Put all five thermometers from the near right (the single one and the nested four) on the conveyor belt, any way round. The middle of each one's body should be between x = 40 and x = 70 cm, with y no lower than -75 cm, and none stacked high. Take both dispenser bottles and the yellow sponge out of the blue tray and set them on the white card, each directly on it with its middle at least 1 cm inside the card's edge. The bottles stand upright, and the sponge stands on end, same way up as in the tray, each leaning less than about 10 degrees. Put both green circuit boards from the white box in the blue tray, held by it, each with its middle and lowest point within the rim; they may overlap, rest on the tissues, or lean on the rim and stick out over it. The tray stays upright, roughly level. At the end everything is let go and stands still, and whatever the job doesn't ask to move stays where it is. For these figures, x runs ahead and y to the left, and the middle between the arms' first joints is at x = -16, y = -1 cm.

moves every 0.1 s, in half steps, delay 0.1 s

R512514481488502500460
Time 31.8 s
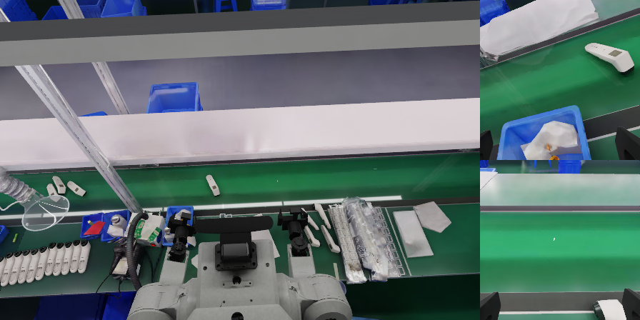C555 R549802391496534594600499504089e549794231 L424806385497537593595529492089e418792226

R528530462475506501460 L504498500
R542546434461508501472 L504498500
R555560417451510500492e518482468
R556562414449510501500e521484473
R551558419450510502500
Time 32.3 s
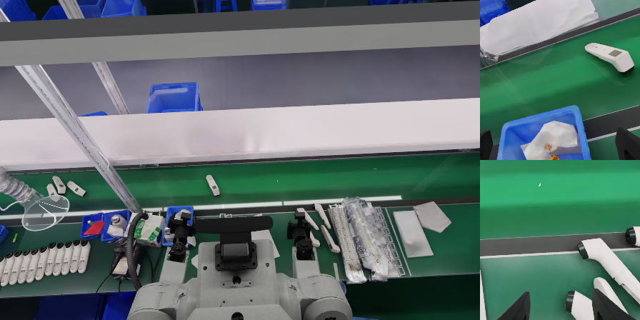C555 R556814377501561579600500499045e551792227 L424806385497537593595529492090e418792226

R542540439463508501500
R528526457477506500500
R519516474485500498500e657468496
R519514477488500496500e616474497
R512508485492498498500e570482499
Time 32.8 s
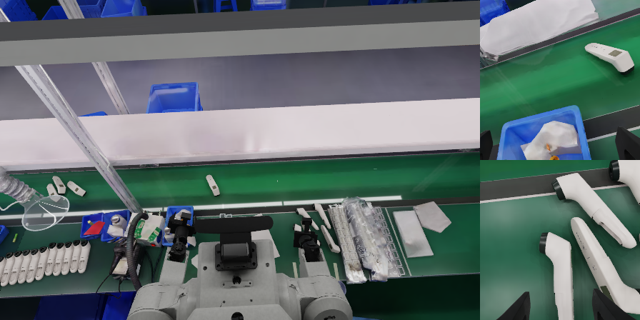C555 R564821367505578563600500493045e565789225 L424806385497537593595529492090e418792226

R506502494
R504498500
hold
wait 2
R501524509
R499552517
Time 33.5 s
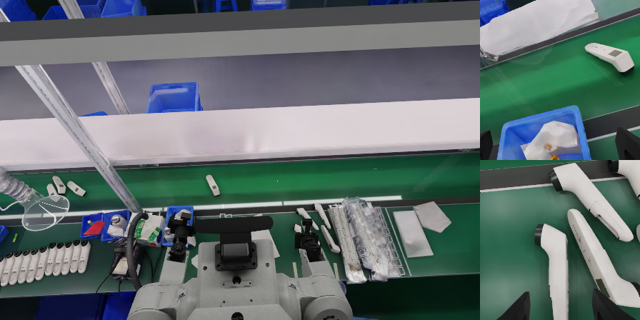C555 R564822366504579561600499494045e574787226 L424806385497537593595529492090e418792226

R499574522500498500500e543500528
R499576529502496499500e554500535
R508564525
R511556522
R506548517
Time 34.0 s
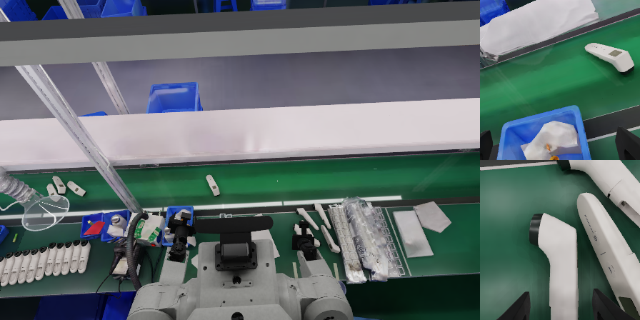C555 R564839370503579561600499496045e581787230 L424806385497537593595529492090e418792226

R498546515e526502527
R505526511499500498465e526500519
R509506506499500498465
R502498503500500500479
R502498503500500500486
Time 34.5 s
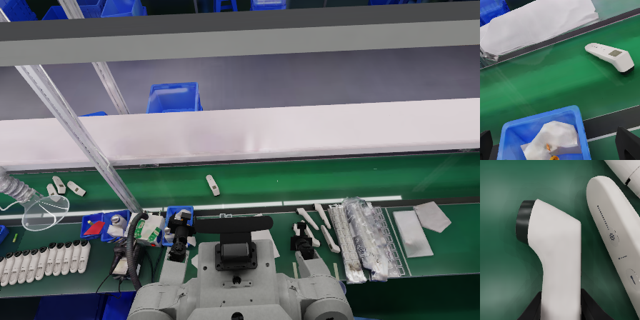C555 R563847372503580561600499497026e583787233 L424806385497537593595529492090e418792226

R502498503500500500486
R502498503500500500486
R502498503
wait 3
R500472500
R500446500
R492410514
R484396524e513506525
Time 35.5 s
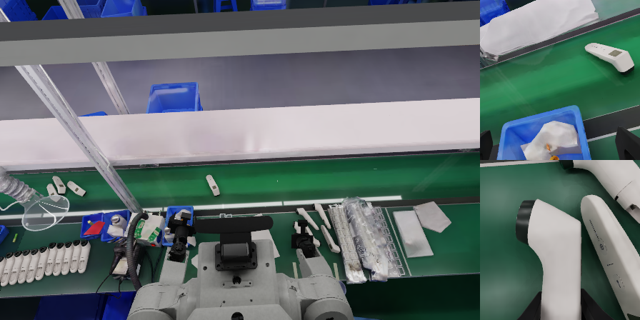C555 R564840372503580560600498497026e584788235 L424806385497537593595529492090e418792226

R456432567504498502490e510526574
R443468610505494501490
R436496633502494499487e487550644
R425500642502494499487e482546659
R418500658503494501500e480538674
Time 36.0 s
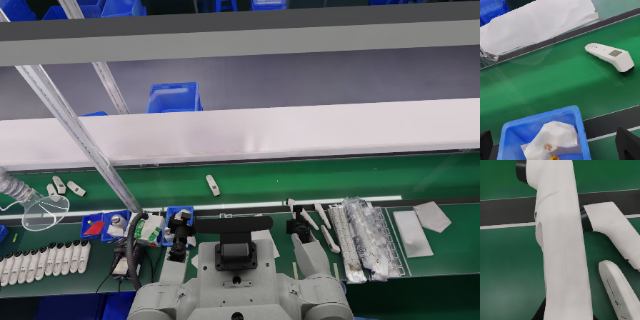C555 R556829387502579561600499498009e583793250 L424806385497537593595529492090e418792226

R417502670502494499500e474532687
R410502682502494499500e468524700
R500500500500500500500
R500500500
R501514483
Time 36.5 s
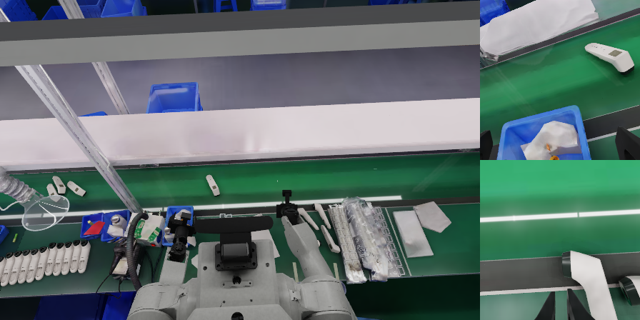C555 R547828405500578563600500500009e581798270 L424806385497537593595529492090e418792226

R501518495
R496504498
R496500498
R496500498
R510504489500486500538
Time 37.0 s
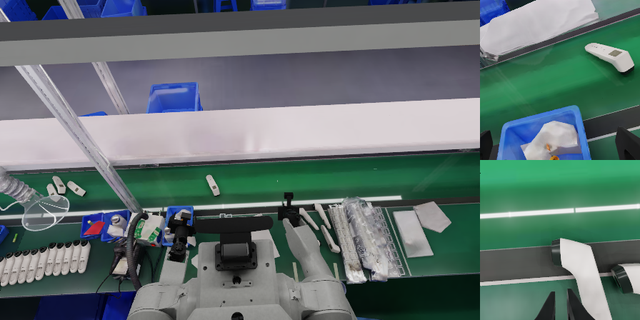C555 R548831403502579561600499499009e583797268 L424806385497537593595529492090e418792226

R525510483500474500538
R553516475500466496523e668416510
R569522472500462493505e689390518
R549538477500468496500e655404523
R537556480498474497500e620422523
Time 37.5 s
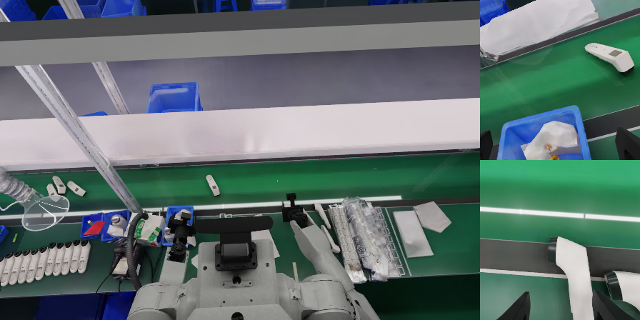C555 R551830402490578562599500515045e599789269 L424806385497537593595529492090e418792226

R534570486497484495500e583442524
R529570498499492494500e548466525
R520554506
R505556504
R496530498498500501465
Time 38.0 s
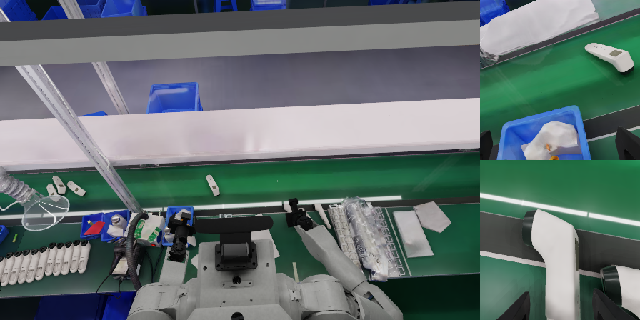C555 R556844401486579560597498524045e613781274 L424806385497537593595529492090e418792226

R496512498498500501465
R499504498500500500479
R499502498500500500485
R499502498500500500485
R501502497500500500485
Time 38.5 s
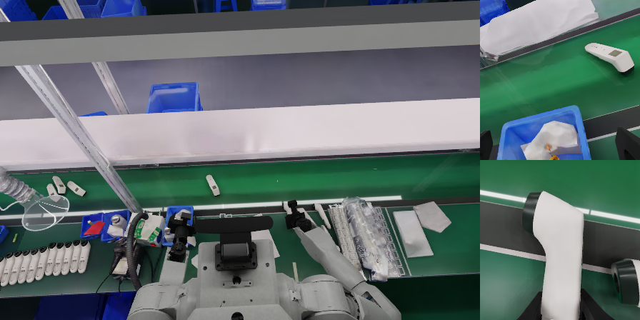C555 R555847400486579559597499525026e612781273 L424806385497537593595529492090e418792226

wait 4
R501474502
R500450500
R491416508
R492394521
R461430555502506499490e483514560
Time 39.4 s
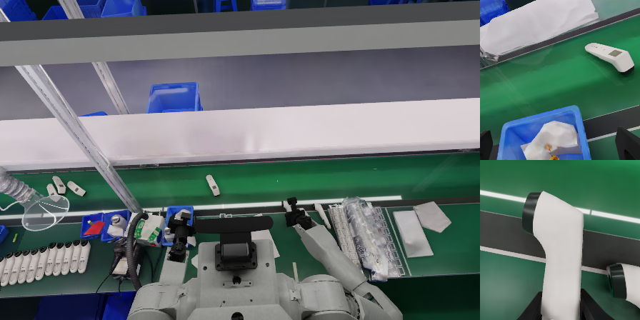C555 R554837400486580558597499525026e612781275 L424806385497537593595529492090e418792226

R432470588503512501490e444538593
R414494616501516502490e412554617
R400498627502516503490e390556626
R393498640501518502490e379550635
R389498648501518502490e369540643
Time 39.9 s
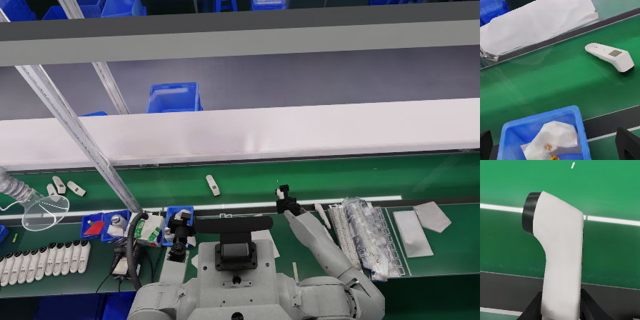C555 R543832416492580560599498516026e601787290 L424806385497537593595529492090e418792226

R393518640501516502490e374528636
R397538631501516502490e380518625
R425554593501510502490e416508589
R455562553e452502553
R488546519
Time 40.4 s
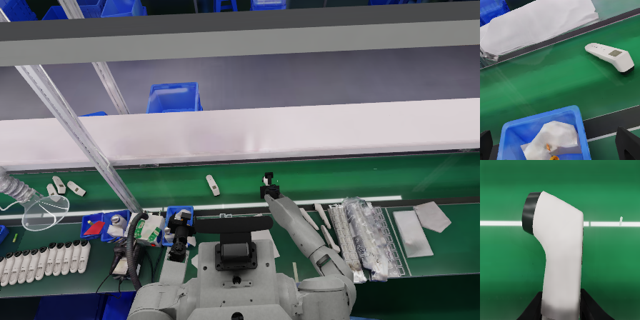C555 R525841438496580560600500507026e582792310 L424806385497537593595529492090e418792226

R510540501
R514524501501502497519
R507508500502500499519
R500498500502500499515
hold
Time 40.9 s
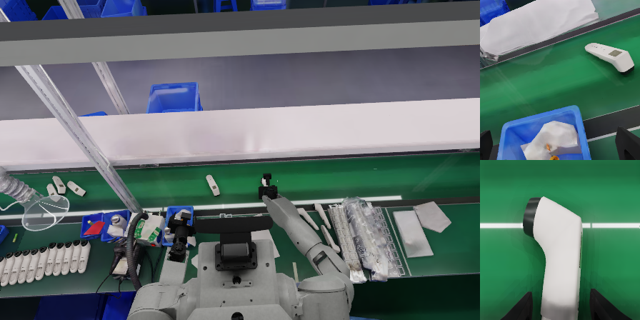C555 R525846440497579561600500506042e580792313 L424806385497537593595529492090e418792226

hold
hold
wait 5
R500476500
R500450500
R500420500
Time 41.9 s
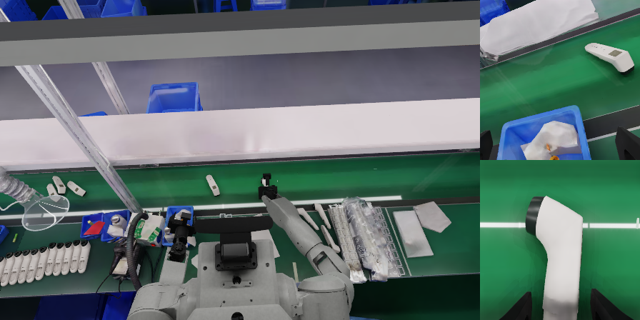C555 R525844439498579561600498506043e581792312 L424806385497537593595529492090e418792226

R505404501
R530424472501496502500
R549456442501492502500e591474461
R576496406497490499500e625460435
R600510395498488497500e639446420
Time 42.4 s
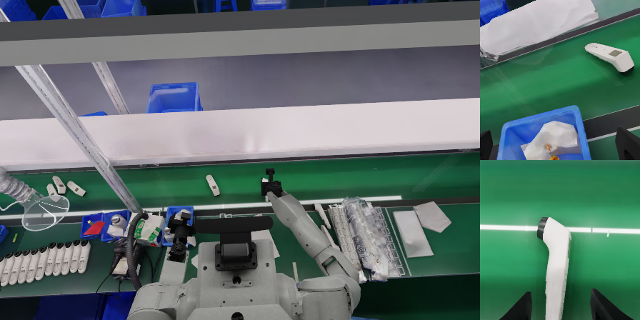C555 R529826434494578562600500509043e590789308 L424806385497537593595529492090e418792226

R600508383499486498500e644432410
R600506376497484499500e648414405
R607506369497484499500e651394403
R616502361499484498500e655372401
R623500352499482498500e658348399
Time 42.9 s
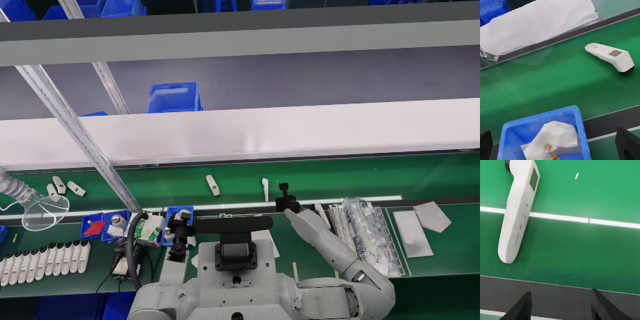C555 R545829413489579561598499518043e614777293 L424806385497537593595529492090e418792226

R616502352499482498500e646338406
R598504370496484498500e622352423
R593502373496484498500e612346434
R579500391497486499500e594360450
R574500399499486498500e583356463
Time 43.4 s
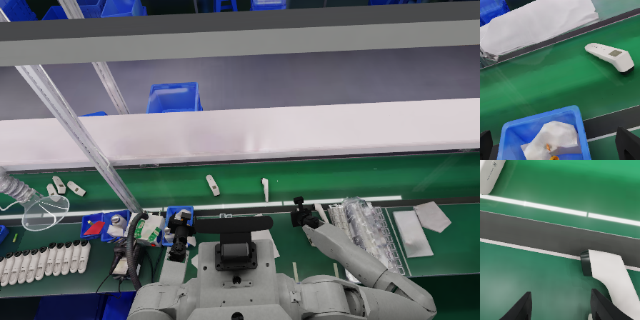C555 R561829395485579560597499525043e633758280 L424806385497537593595529492090e418792226

R564502409497488499500e568368477
R563504415496488498500e562366490
R546504434496490498500e545392501
R547504439498492497500e538392512
R536502455499494498500
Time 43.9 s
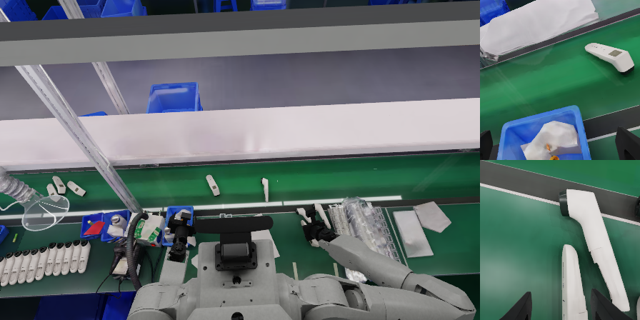C555 R573829379481579559595499532043e646734276 L424806385497537593595529492090e418792226

R529504463
R523502469498496501500
R515500482
R509500495
R501498502
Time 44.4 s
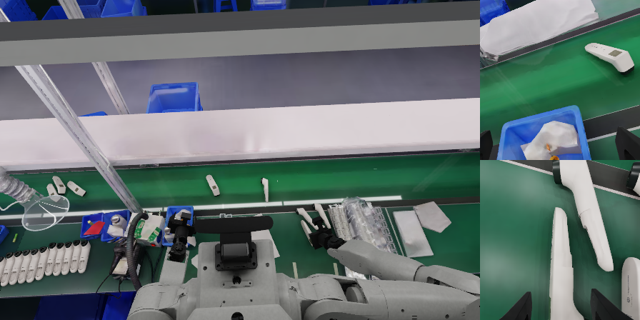C555 R579830371479580557593499536043e650718280 L424806385497537593595529492090e418792226

R499498503
R500496504
R499496505
R500498504
R499498503
hold
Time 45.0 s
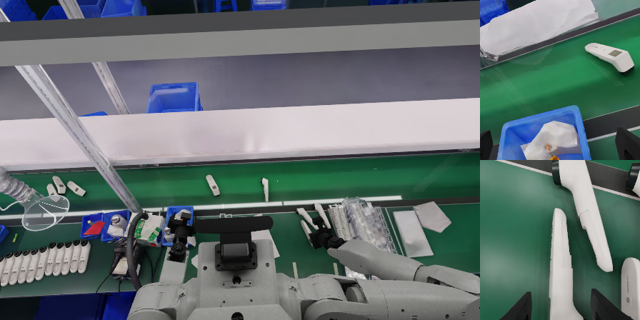C555 R579829371479579557593499536043e650719280 L424806385497537593595529492090e418792226

hold
R496514509
R496516512
R492526521
R491538524
R492546533
R488552519
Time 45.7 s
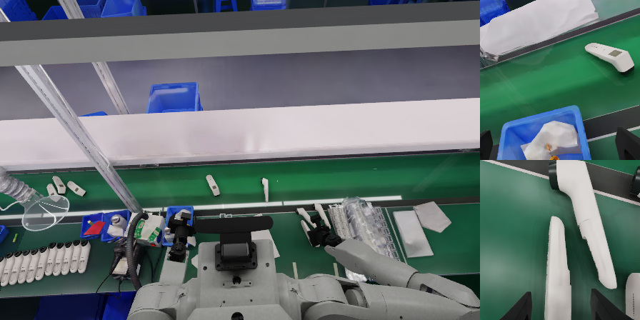C555 R578834375479579557593498536043e647729275 L424806385497537593595529492090e418792226

R491548515
R495540515
R497536514
R498522508502502499468
R497508502500502500468
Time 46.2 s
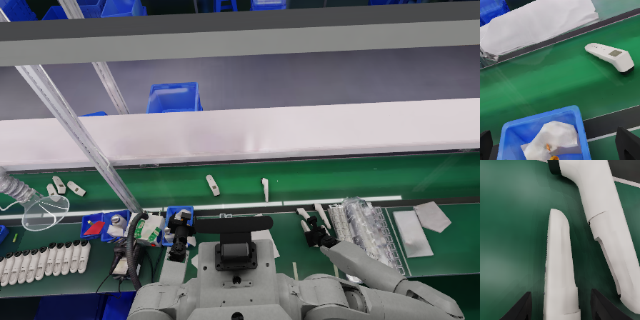C555 R577845378479579557594499535043e641744272 L424806385497537593595529492090e418792226

R499502498499500498481
R499502498499498498486
R499502498500498500486
R500502500500500500486
hold
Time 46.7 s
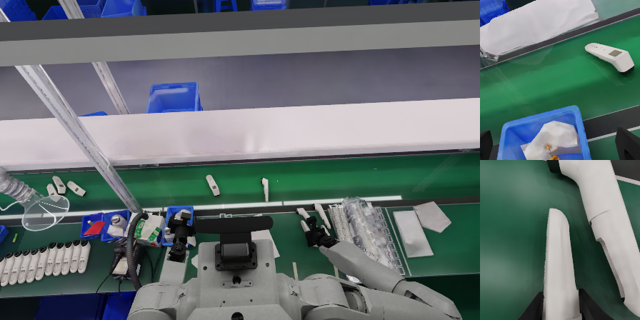C555 R576846379480579558594499534026e641745272 L424806385497537593595529492090e418792226

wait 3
R500472500
R500446500
R496412512
R500394531
R493432549501502497490
R488476557501506497490
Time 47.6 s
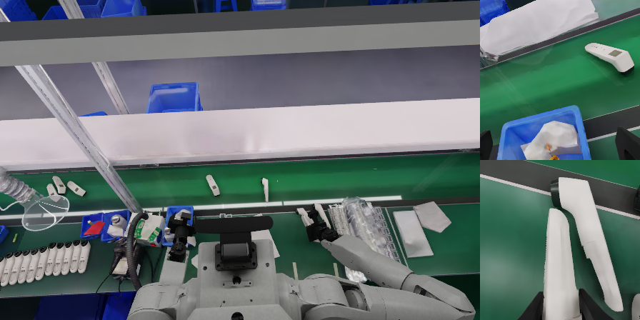C555 R575831382480580557594499534026e644738275 L424806385497537593595529492090e418792226

R480496575504512502490e454600502
R474500565500512504490e454594505
R472500597502514503490
R468498628504516502490
R466496655505520501490e405622582
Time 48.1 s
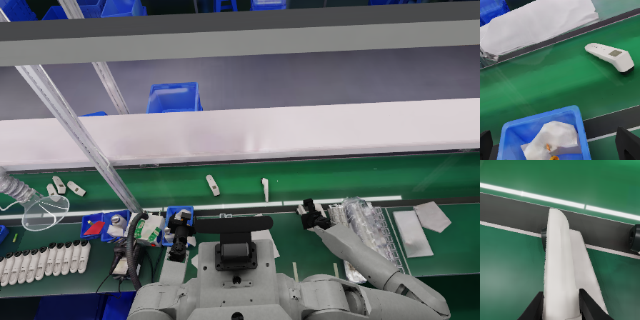C555 R571832396485581557596499527026e636754279 L424806385497537593595529492089e418792226

R459494675505522501490e391620606
R452496689504522502490e379612628
R444498700504524502490e367602647
R442518700501524502490e361590656
R441532703503524501490e355576661
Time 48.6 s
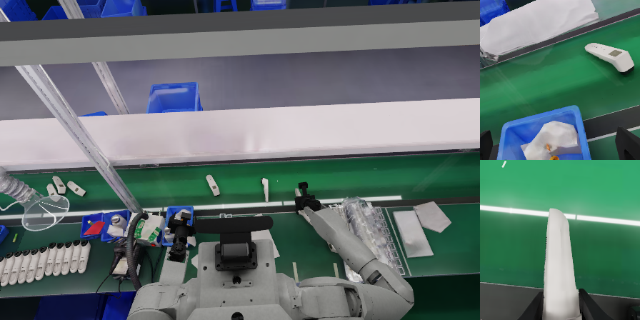C555 R568833420492580560599498515025e621771293 L424806385497537593595529492089e418792226

R449552665503518501490e376558634
R456570623501512502490e399542604
R466568582501508502490e427528573
R477552542e457516540
R492516517503502501519
